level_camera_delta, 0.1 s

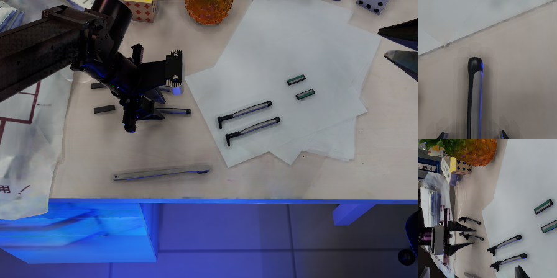R 298 504 416, -74 47 47, 53 85 -2, 54. L -57 684 403, 54 84 -1, -1 0 -100, 31. Camera 697, 4 89 44, 100 -5 0

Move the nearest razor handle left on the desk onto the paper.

R500500500500500500501 L500500500500500500497
